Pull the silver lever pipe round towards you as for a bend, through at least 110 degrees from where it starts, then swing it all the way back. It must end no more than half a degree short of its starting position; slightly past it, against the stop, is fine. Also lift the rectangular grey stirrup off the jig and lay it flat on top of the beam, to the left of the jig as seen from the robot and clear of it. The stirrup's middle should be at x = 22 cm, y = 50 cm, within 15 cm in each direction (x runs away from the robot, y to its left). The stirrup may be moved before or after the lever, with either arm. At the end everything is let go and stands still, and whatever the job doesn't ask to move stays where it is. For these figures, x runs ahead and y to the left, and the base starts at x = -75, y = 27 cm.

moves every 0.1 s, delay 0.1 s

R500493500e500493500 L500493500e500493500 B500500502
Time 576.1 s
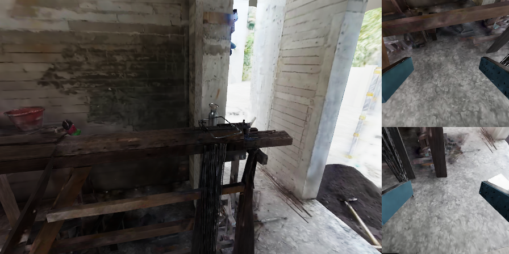C519 R607702371500568573600498503094e612646244 L393704365495569573600505503094e394646238 E500519

R501487500e500486500 L498483502e499486501
R501482500e500482500 L498478502e499482501
R501482500e500482500 L499479502e500482501
R501482499e500482500 L500479502e500482501
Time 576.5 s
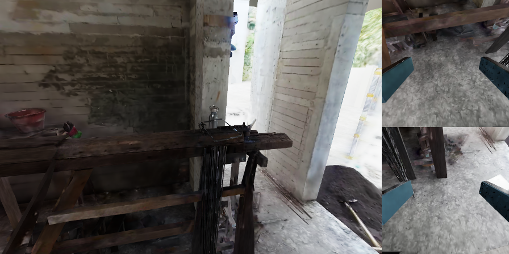C519 R607702371500568573600498503094e612647244 L393704365495569573600504503094e394647238 E500519

R501482500e500482500 L500479502e500481501
R501482500e500481500 L499480501e500481500
R501482500e500481500 L499480501e500481500
R500482500e500482500 L499479502e499482501
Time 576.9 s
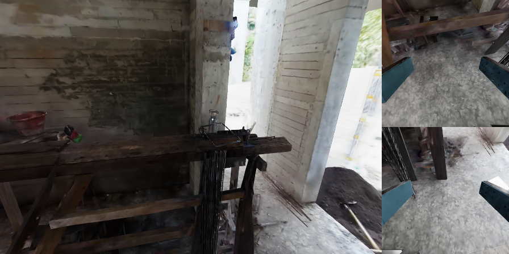C519 R607702371500568573600498503094e612647244 L393704365495569573600504503094e394647238 E500519

R500482500e500482500 L499479502e499482501
R501482500e500482500 L499479501e500482500
R501482500e500482500 L499480501e500482500
R501482500e500482500 L499480502e500482501
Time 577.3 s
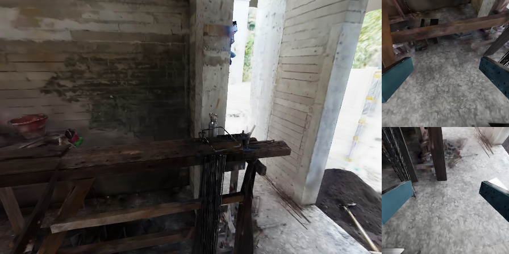C519 R607702371500568573600498503094e612647244 L393704365495569573600504503094e394647238 E500519

R500482500e500481500 L499479502e499481501
R500482499e500481500 L499479501e499481500
R500482499e500482500 L499479501e500482500
R501482500e500482500 L499480502e500482501
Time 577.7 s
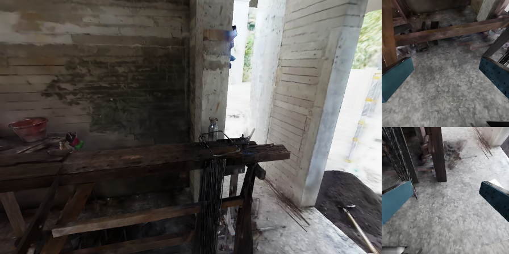C519 R607702371500568573600498503094e612647244 L393704365495569573600504503094e394647238 E500519

R501482500e500482500 L499480502e500482501
R500482500e500481500 L499479502e500481501
R500482500e500481500 L499479501e499481500
R500481500e500482500 L499479501e499482500
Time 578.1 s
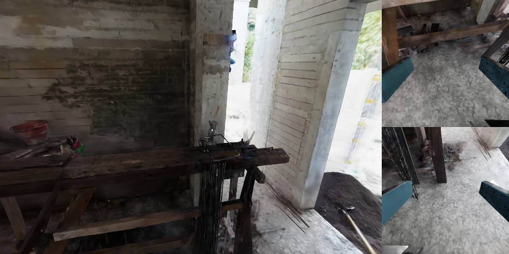C519 R607702371500568573600498503094e612647244 L393704365495569572600504503094e394647238 E500519

R501482500e500482500 L499479502e500482501
R501482500e500482500 L499479502e500482501
R500482500e500482500 L499480501e499482500
R500482500e500482500 L499480501e499481500
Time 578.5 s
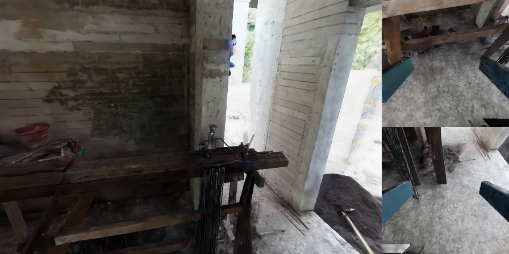C519 R607702371500568573600498503094e612647244 L393704365495569573600504503094e394647238 E500519

R501482500e500481500 L499479502e500481501
R501482500e500481500 L499479502e500481501
R500482500e500482500 L499479501e500482500
R500482500e500482500 L499480501e500482500
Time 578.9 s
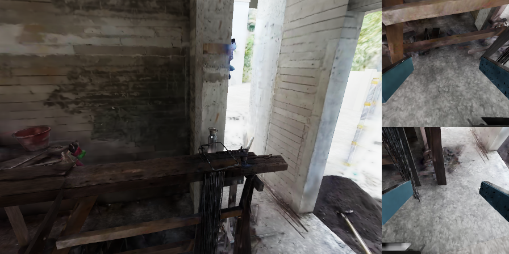C519 R607702371500568573600498503094e612647244 L393704365495569573600504503094e394647238 E500519

R500482500e500482500 L499480502e499482501
R501481500e500482500 L499479502e499481501
R501482500e500482500 L499479501e500482500
R500482500e500482500 L499480501e500482500
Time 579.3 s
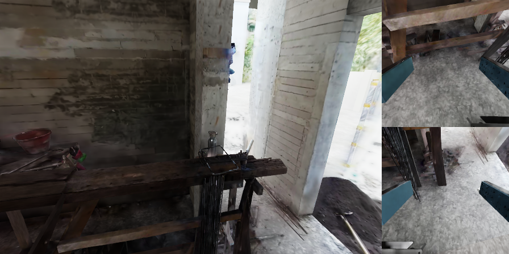C519 R607702371500568573600498502094e612647244 L393704365495569573600504503094e394647238 E500519

R500482500e500482500 L499480502e500481501
R500482499e500481500 L499479502e499481501
R501482499e500481500 L499479501e499481500
R501485500e500485500 L499483501e500485500
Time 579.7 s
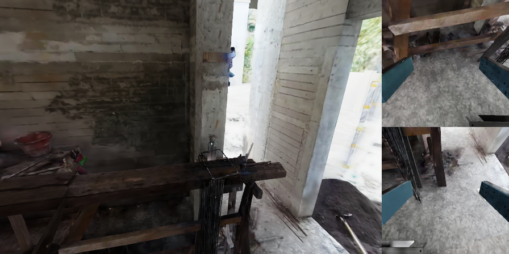C519 R607702371500568573600498503094e612648244 L393704365495569573600504503094e394648238 E500519

R500492500e500492500 L499490502e500492501
Re500496500 L499496502e500496501
Re500496500 L500497501e500496500
Re499496500 L499497501e500496500
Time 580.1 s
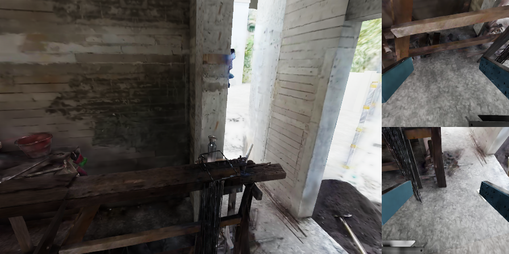C519 R607701371500568573600498503094e612647244 L393703365495568573600504503094e394647238 E500519

Re499496500 L499497502e500496501
L500498501
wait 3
R505495500500502500500
R510490500499504501500
R521479500498509502500
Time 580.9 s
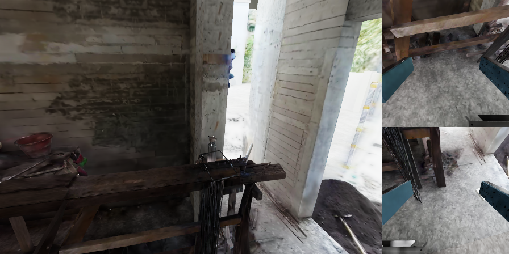C519 R608700371501569573600498501094e611647245 L393703365495568573600504503094e394647238 E500519

R530470500497514502500
R538462500496517503500
R542457499495519504500
R544455499495520503500
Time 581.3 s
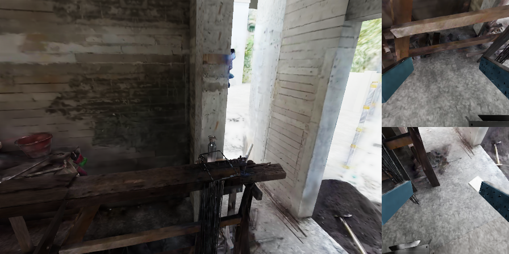C519 R624685370515574566597502476094e607646254 L393703365495568573600504503094e394647238 E500519

R544455500496519503500
R544455500496519504500
R544454500495520504500
R544454501495520503500
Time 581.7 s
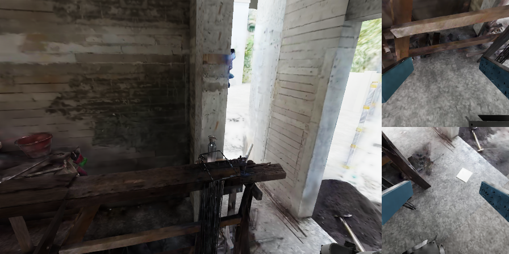C519 R643667370529579554586504449094e607641273 L393703365495568573600504503094e394647238 E500519

R544454501496520503500
R544453500496520504500
R544453500496520504500
R544453500496519503500
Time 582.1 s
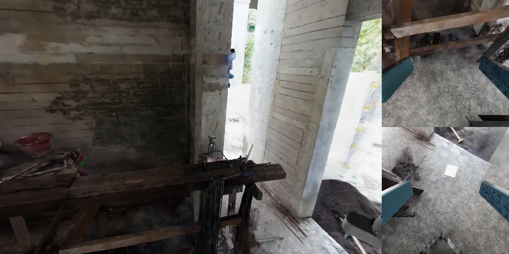C519 R661648371538584538567503426094e613627294 L393703365495568573600504503094e394647238 E500519

R544453499496519503500
R539458500496518503500
R535462500496516502500
R524473500498510502500e517467516
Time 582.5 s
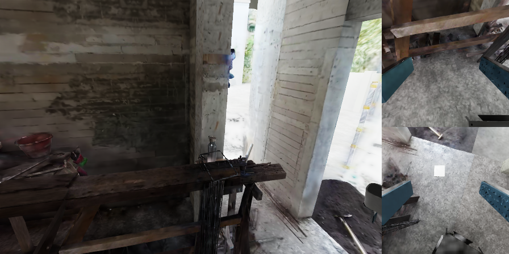C519 R678632370542588521545500411094e621610309 L393703365495568573600504503094e394647238 E500519

R515483500499506501500
R507493500499503500500
R502497500
hold
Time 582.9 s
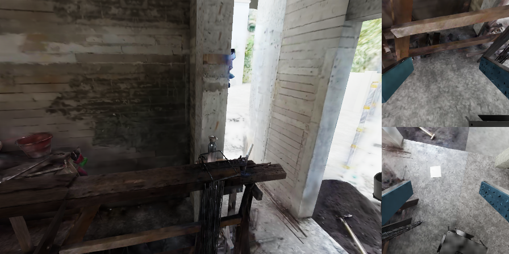C519 R682627371542589518540500408094e624602313 L393703365495568573600504503094e394647238 E499520

hold
E320605
E320605
E361564
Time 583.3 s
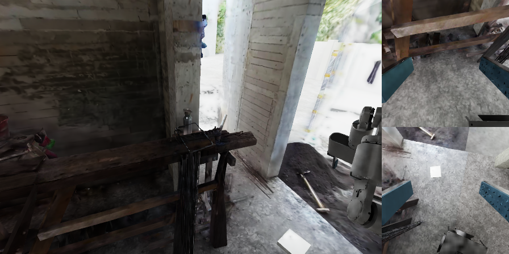C532 R641625411536589529563500422094e601599340 L363700330476568569596504529094e398644207 E488529

E432516
E483502
hold
B503496505
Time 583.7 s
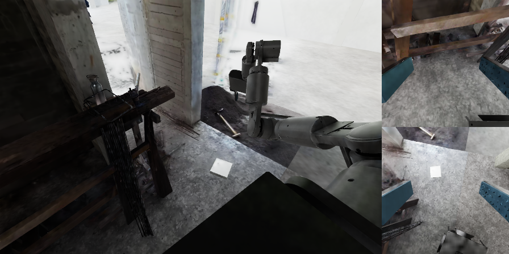C540 R571623447524589540586500449094e558597367 L340698274454568556580504560094e416642171 E464540

B506492510
B509488513
B511485517
B512484518
B512484518
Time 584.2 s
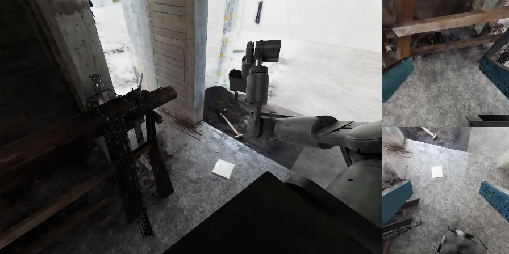C540 R571623447524589540586500449094e558597366 L340698274454568556580504560094e415642171 E464540

B512484519
B511485519
B511485519
B511485519
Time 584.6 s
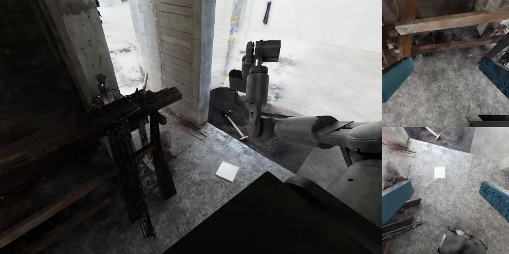C540 R571623447524589540586500449094e558597366 L340698274454568556580504560094e415642171 E464540

B511484519
B512484518
B512484519
B512484519
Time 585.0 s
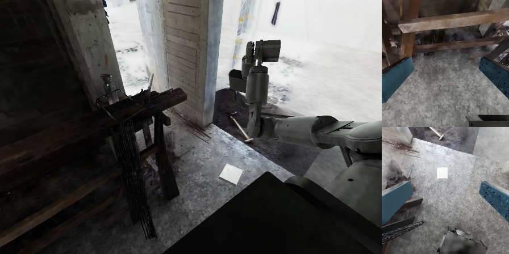C540 R571623447524589540586500449094e558597366 L340698274454568556580504560094e415642171 E464540

B512484519
B512484519
B511484519
B511484518
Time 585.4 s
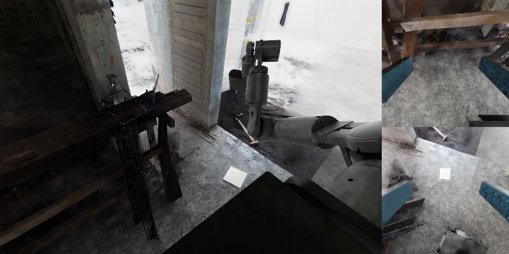C540 R571623447524589540586500449094e558597366 L340698274454568556580504560094e415642171 E464540

B511484518
B512484519
B512484519
B512485519
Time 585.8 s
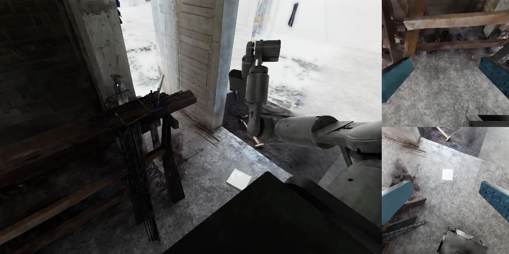C540 R571623447524589540586500449094e558597366 L340698274454568556580504560094e415642171 E464540

B512485519
B511485519
B511484518
B511484518
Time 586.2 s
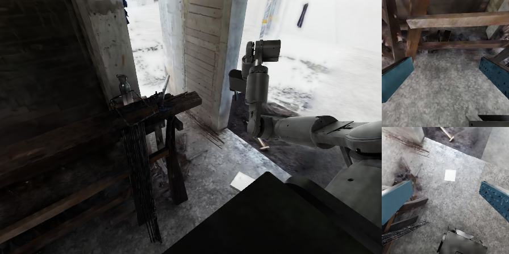C540 R571623447524589540586500449094e558597366 L340698274454568556580504560094e415642171 E464540

B511484518
B512484519
B512484519
B512484519
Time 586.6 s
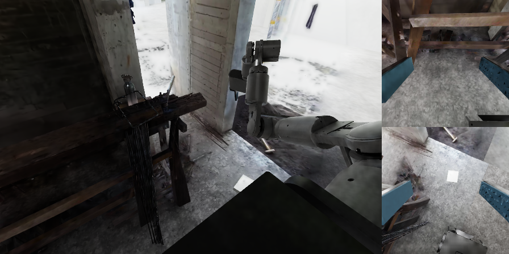C540 R571623447524589540586500449094e558597366 L340698274454568556580504560094e415642171 E464540

B511484519
B511484519
B511484519
B511484519
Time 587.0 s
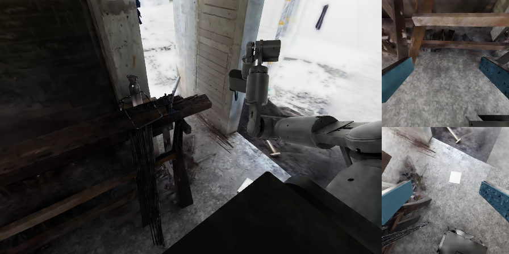C540 R571623447524589540586500449094e558597366 L340698274454568556580504560094e415642171 E464540

B512484519
B512484518
B512484518
B511484518
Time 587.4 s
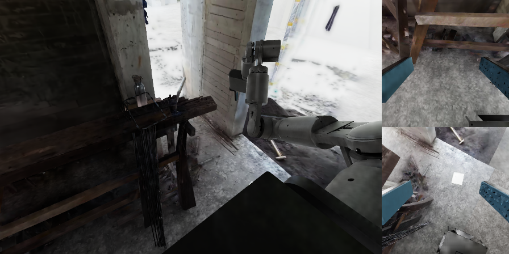C540 R571623447524589540586500449094e558597366 L340698274454568556580504560094e415642171 E464540

B511484519
B511484519
B511484519
B511484519
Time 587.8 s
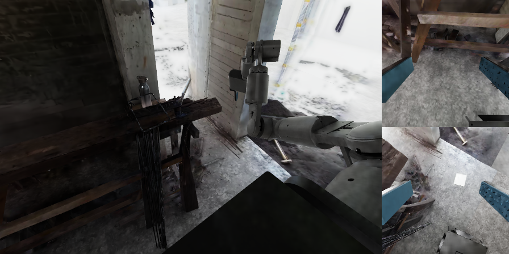C540 R571623447524589540586500449094e558597366 L340698274454568556580504560094e415642171 E464540

B511485519
B511485519
B512485519
B512484519
